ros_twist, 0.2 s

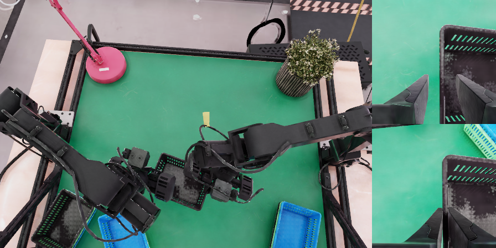R -155 -43 147, -42 33 -85, 27 94 23, 5. L -121 105 153, 42 -34 -84, -27 -93 24, 25. Camera -235 12 878, 34 2 -94, 8 -100 1

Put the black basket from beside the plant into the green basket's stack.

right_twist: {linear: {x: 0.000, y: 0.000, z: 0.000}, angular: {x: 0.00, y: 0.00, z: 0.00}}
right_gripper: {position: 0.000}
left_twist: {linear: {x: 0.007, y: -0.005, z: -0.014}, angular: {x: 0.00, y: 0.00, z: 0.00}}
left_gripper: {position: 0.024}
